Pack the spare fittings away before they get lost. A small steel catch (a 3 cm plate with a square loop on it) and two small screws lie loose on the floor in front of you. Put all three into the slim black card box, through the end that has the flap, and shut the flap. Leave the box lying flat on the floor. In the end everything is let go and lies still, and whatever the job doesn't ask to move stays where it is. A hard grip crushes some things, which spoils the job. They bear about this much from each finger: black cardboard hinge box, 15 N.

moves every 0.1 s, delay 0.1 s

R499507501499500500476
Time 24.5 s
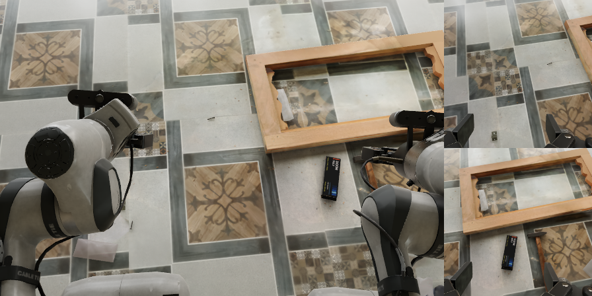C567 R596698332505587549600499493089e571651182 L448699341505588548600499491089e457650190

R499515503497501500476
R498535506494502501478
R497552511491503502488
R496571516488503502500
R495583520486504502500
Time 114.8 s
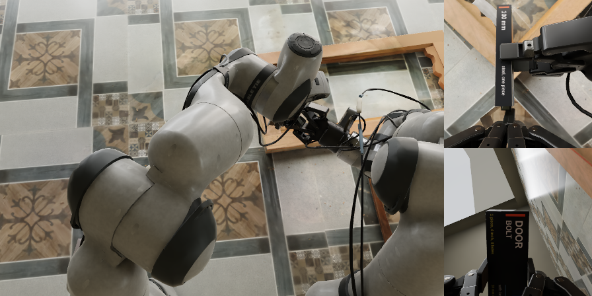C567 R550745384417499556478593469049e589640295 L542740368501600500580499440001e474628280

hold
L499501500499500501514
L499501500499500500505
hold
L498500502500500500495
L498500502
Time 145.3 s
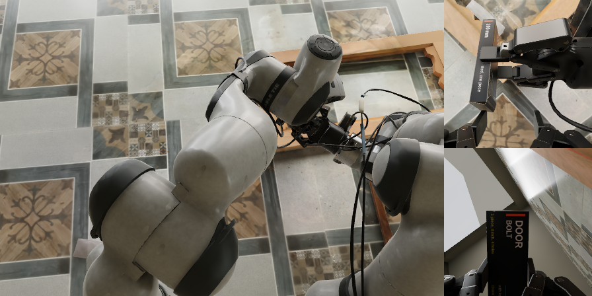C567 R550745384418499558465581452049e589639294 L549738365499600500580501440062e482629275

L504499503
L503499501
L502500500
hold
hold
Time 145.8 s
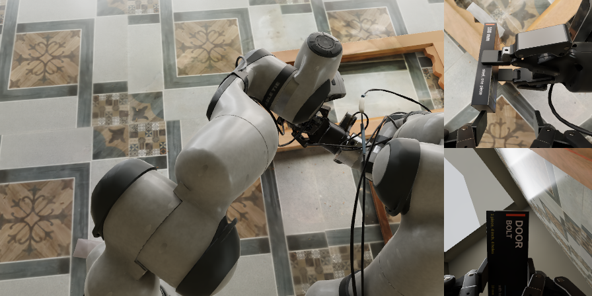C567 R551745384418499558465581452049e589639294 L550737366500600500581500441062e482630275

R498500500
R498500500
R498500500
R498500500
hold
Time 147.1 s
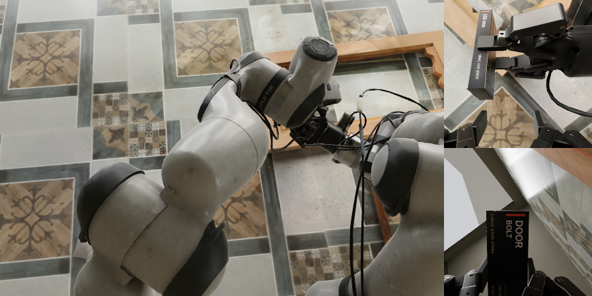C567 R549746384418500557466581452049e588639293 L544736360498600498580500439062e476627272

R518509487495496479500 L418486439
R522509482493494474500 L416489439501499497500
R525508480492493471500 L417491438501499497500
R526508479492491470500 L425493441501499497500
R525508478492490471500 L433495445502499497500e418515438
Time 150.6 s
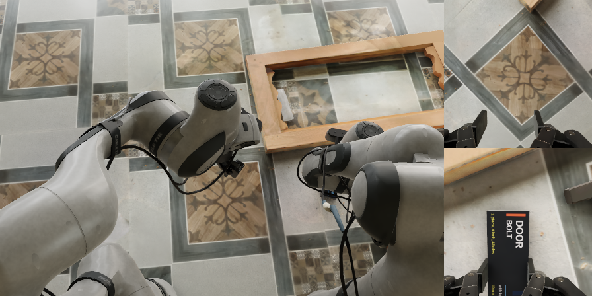C567 R590793347501600501598499479049e577632285 L500730333500600500580500440062e427627245

hold
hold
hold
R499499499
R499499498
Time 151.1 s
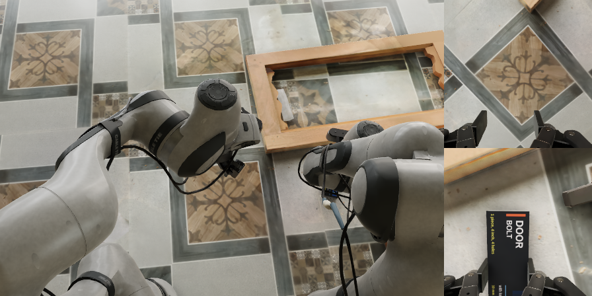C567 R591794347501600500598499480049e577633286 L500730333500600500580500440062e427627245

R499499498
R499499498
R499499498
R499499498
R499499498
R499499498
R499499498
R499499498
R499499498
R499499498
R499499498
hold
R499499498499500501515
R499499498499500501515
R500499499500500500514
R501498501
R502498501
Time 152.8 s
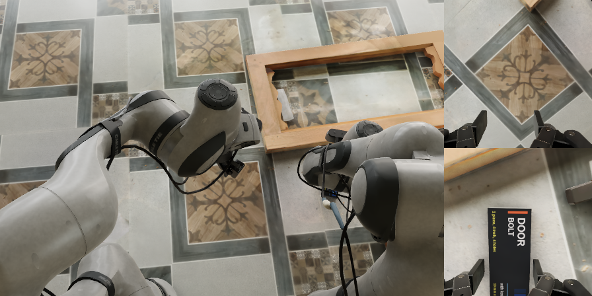C567 R591794347500600499598500480065e577633286 L499730333500600500580500440062e427627245

R502498501
R502498501
R502499501
R502499501
R502500501
hold
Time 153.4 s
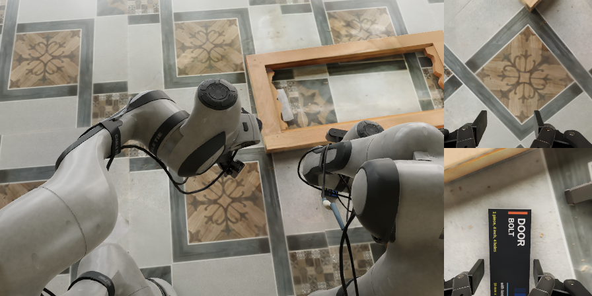C567 R591794347500600500598500480065e577632286 L499730333500600500580500440062e427627245

R501495500
R501489500
R500475500
R499463500
R497453498
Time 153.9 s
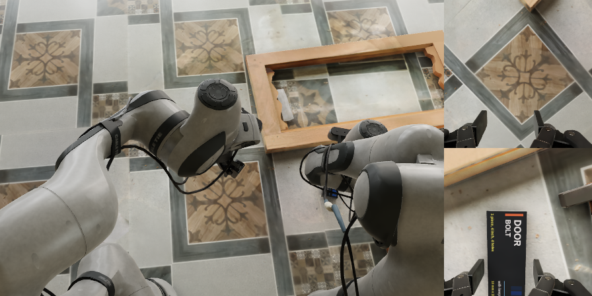C567 R592789348501600501598499481065e578630281 L499730333500600500580500440062e427627245

R495446497
R495445496
R495446495
R495457495
R496467495
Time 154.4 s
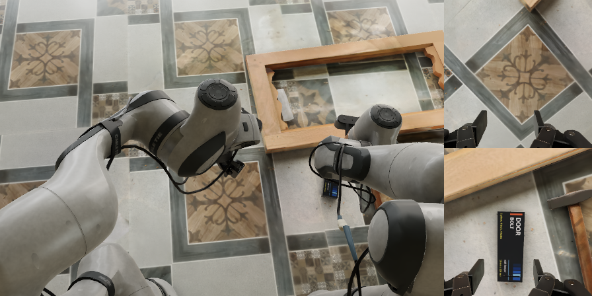C567 R592773348500600501598500482065e578624266 L499730333500600500580500440062e427627245

R496481495
R497491496
R498498497498502500500
R498501497498502500500
R499501498498502499500
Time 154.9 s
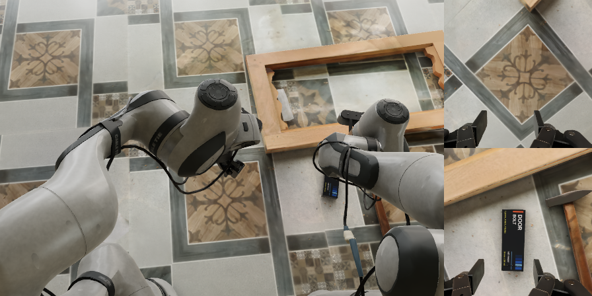C567 R591766348500600502598500481065e578622258 L499730333500600500580500440062e427627245

R498501499
hold
hold
hold
R501499502
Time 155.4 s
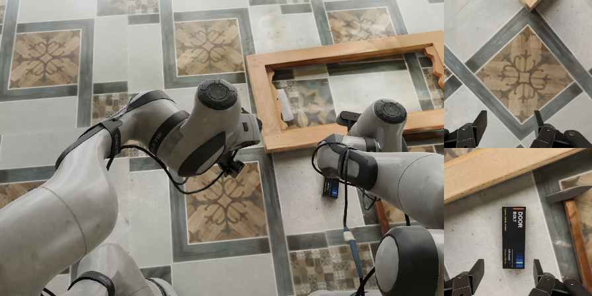C567 R591766347500600500598500480065e578622258 L500730333500600499580500440062e427627245

R502499503
R501499503
R501500502
hold
hold
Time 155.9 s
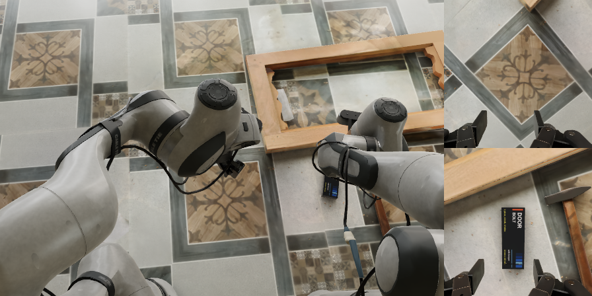C567 R591766347501600500598499480065e578622258 L500730333500600499580500440062e427627245

hold
hold
hold
hold
hold
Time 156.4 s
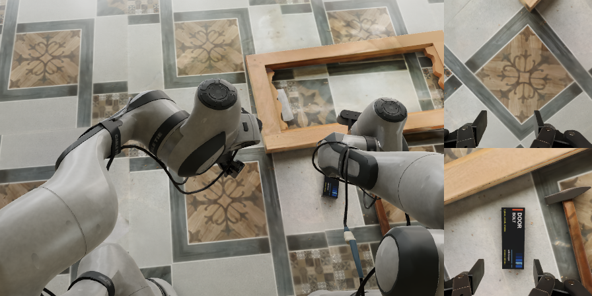C567 R591766347501600500598499480065e578622258 L500730333500600499580500440062e427627245

hold
hold
hold
hold
hold
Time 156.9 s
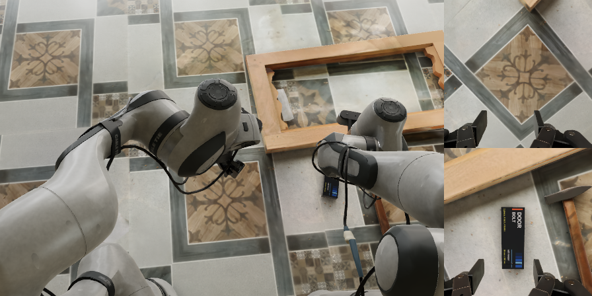C567 R591766347501600500598499480065e578623259 L500730333500600499580500440062e427627245

done
